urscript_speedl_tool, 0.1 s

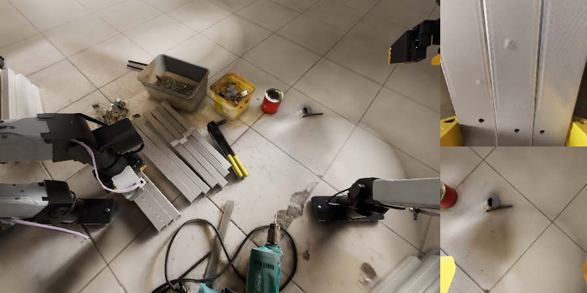R 438 235 351, 1 87 49, 100 -1 -1, 94. L -273 524 173, -1 100 1, -68 0 -73, 68. Camera 552, 2 88 47, 100 -2 0

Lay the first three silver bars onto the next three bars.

speedl(in_tool([0.000, 0.000, 0.000, 0.00, 0.00, 0.00]), a=5) # right
rq_move(0) # right
speedl(in_tool([0.006, -0.105, -0.107, -0.03, 0.01, -0.04]), a=5) # left
rq_move(181) # left
